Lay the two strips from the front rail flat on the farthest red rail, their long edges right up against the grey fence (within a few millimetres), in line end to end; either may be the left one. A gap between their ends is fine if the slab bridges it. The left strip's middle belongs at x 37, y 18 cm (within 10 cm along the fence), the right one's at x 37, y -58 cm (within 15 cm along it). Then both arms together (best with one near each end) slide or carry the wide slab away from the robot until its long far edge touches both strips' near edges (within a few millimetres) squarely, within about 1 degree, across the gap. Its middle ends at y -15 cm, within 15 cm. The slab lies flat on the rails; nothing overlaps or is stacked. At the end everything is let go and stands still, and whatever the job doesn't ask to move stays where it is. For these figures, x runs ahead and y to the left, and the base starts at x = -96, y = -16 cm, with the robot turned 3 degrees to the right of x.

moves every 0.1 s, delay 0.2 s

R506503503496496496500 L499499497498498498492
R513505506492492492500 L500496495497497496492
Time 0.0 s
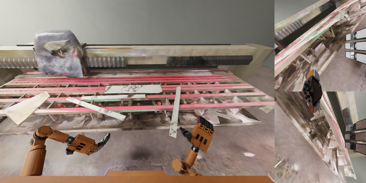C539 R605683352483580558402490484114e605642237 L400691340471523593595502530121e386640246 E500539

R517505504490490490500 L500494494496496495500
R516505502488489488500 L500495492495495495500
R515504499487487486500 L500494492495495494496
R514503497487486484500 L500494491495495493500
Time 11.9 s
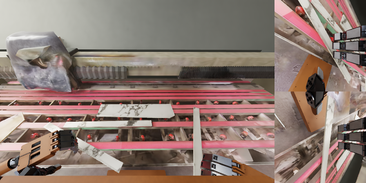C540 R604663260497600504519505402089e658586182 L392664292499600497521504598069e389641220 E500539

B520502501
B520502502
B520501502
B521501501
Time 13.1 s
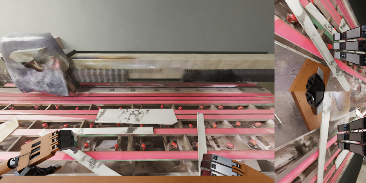C539 R605661261497600504519505402089e660583183 L394661292499600497521504598069e390639220 E500539

B520502502
B520502502
B520501502
B520501501
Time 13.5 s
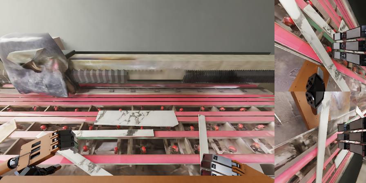C540 R606668264497600504519505402089e660590186 L394668295499600497521504598069e391646223 E500539

B520501501
B520502501
B520502501
B520502502
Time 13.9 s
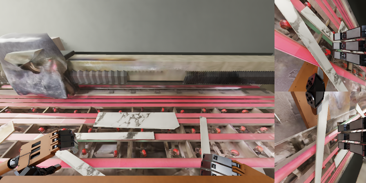C539 R605662264497600504520505402089e660585187 L393663293499600497520504598069e390640221 E500539

B515502501
B510502501
B506501501
hold
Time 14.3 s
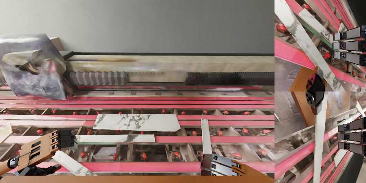C539 R601662264497600504519505402089e655584186 L389663294499600497520504598069e386640222 E500539

hold
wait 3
R499505497
R499511494
R497518491
